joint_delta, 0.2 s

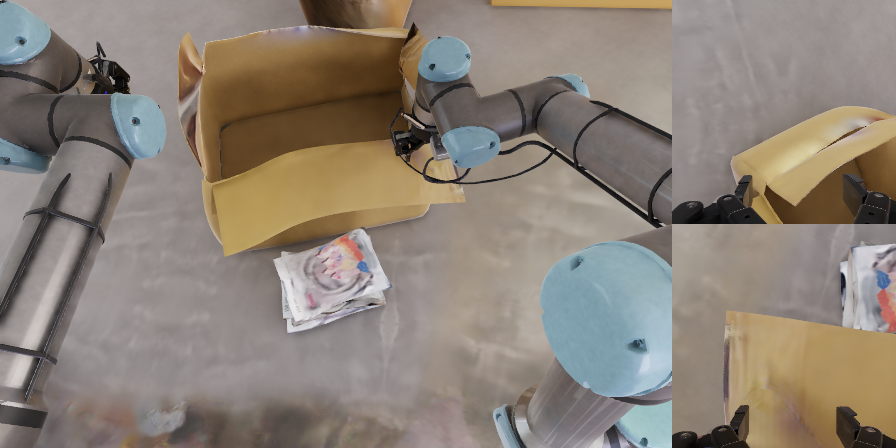R joints 90 -79 106 -126 -91 5, 572 -256 358, 17 -2 -99, 10 100 0, 73. L joints 69 -77 78 -112 -82 97, 690 296 562, 39 0 -92, 82 -45 35, 77. Camera 20 -1 1162, 49 -3 -87, -26 -96 -11

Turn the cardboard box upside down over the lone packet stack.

R486495476524508482499 L499518484498499542501
